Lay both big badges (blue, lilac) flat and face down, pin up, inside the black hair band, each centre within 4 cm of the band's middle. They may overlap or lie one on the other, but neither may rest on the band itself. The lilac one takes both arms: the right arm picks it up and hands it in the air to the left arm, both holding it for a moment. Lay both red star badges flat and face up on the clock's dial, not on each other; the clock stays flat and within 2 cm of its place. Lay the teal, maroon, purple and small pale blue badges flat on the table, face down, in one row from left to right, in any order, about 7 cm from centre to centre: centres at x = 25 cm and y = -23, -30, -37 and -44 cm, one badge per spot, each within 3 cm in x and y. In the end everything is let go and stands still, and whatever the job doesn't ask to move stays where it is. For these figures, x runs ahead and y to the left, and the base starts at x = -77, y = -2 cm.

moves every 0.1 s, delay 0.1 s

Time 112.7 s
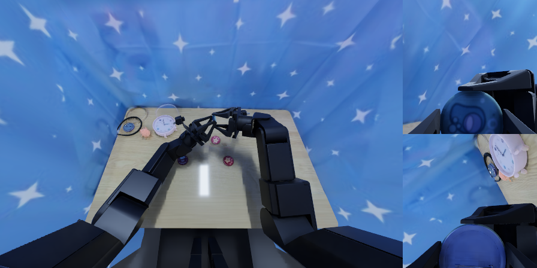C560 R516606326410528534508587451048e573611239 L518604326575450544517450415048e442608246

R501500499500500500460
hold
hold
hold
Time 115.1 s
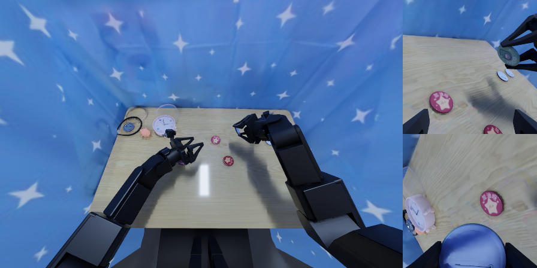C560 R545624324450577541557564449048e599603242 L501623310576518562562451439068e425605215

R525508502503502480490 L480504489495495517500e500496478
R524508501502502480490 L480504491495493516500
R525509501502502479490 L484502489495494515500
R525510502502501480490 L485503489495494515500
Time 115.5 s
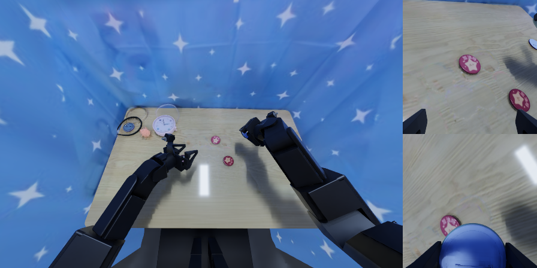C560 R555629324475586544572547448048e605600245 L494629304564545563577463448071e424604207

R526513500501502480490 L485503489495494515500
R529515500501503479490e503495506 L487504489494494515500
R528515501501503479490e501497505 L488505488494495515500
R526517499500504480490 L490505488494495514500
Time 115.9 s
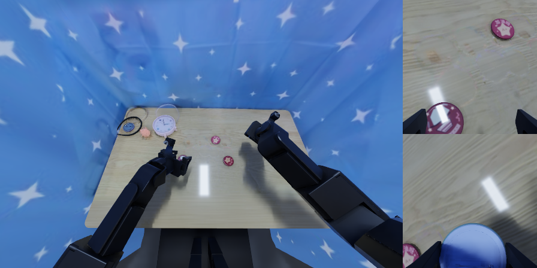C560 R566635324504588547581525447048e608597249 L486635298542568561589482459071e426603202

R526517500500503481490 L489507489494495514500
R527514503501502482490 L490507490494495513500
R526514505501503485490 L494508496496496510500
R520515505500502489490e491506496 L498508501498497507500
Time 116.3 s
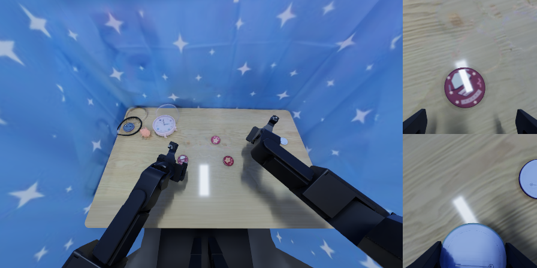C560 R573641323523585547583508446048e608597250 L481640294524579556594496465071e428604200

R513508505500502493490e490508494 L498506502498498504500
R504511501499503499490 L500508507
R499513499 L499508512
R500512499 L500508515500499501500
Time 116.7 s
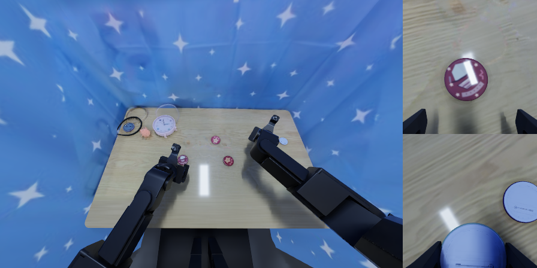C560 R579643326531581549584501445048e606598250 L481643293519582554594500466071e431605201

R500508498 L500503513
R497506498 L501501512
R496506498 L500502512
R496506498e488508493 L500503513
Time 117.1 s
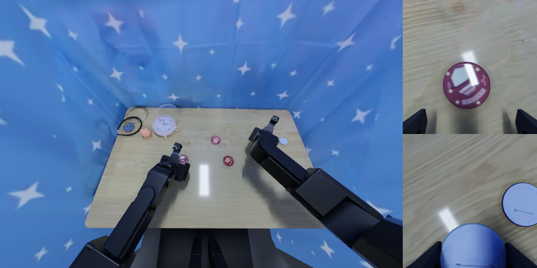C560 R580645327532581549583500445048e605598249 L482646295519583553594500466071e432606203

R497506498e488508492 L500501514
R497506496 L500501512
R497504497 L501500512
R498503498 L500499511
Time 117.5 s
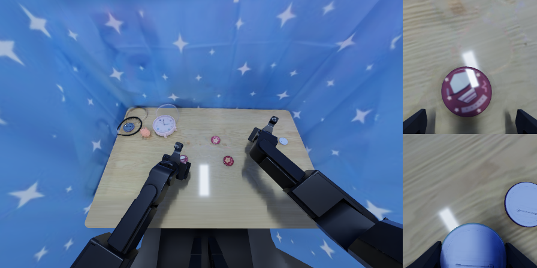C560 R579646327532581549583501445048e603600247 L483647296519583553594500466071e432606204

R498503498 L499497510
R498502498 L498497509
R498501498 L498497509
L498497509
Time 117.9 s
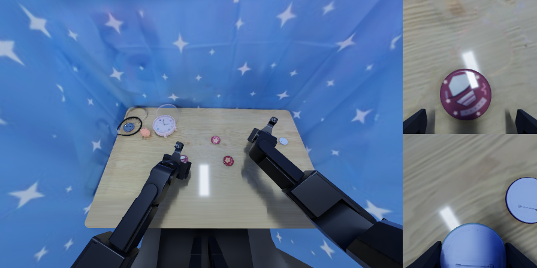C560 R579647327531582548583501444048e603600247 L483648297519583553594500466071e433607205

L498496509
L498496507
L499498504
L499499502
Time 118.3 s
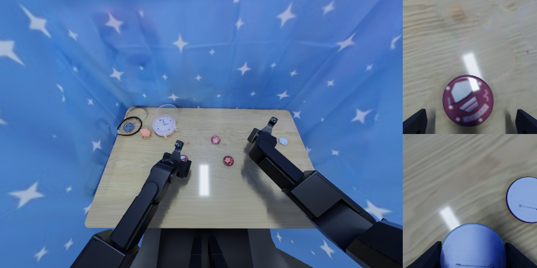C560 R579647327531582548583501444048e603601247 L483647298519582554594500467071e433607206

hold
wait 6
R501501501 L500501501
R501503502 L500503501
R503507503 L501507503
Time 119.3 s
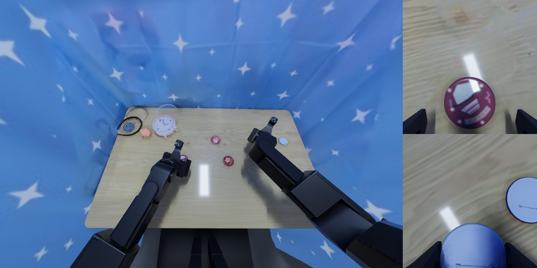C560 R579647327532582548583501444048e602601246 L483647299519582554594500467071e433607206

R503510504 L501510505
R504512504 L501512506
R504512504 L501512505
R503510502 L501511502
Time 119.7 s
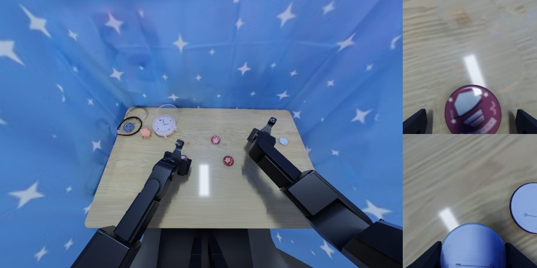C560 R580650329532581549583501444048e601602246 L483651301518582555594501467071e434608208

R501509501 L501509500500499499500
R500507500 L501507499
R499506499 L501506498
R500504499 L501505497
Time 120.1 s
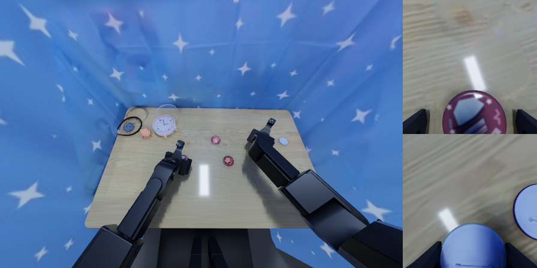C560 R581653330532581548583500444048e600602246 L483654302518581555595501467071e434608209

R499503499 L501503498
R499502499 L501502498
R499502499 L501501498
R498502500499500500514 L501501498499500500460
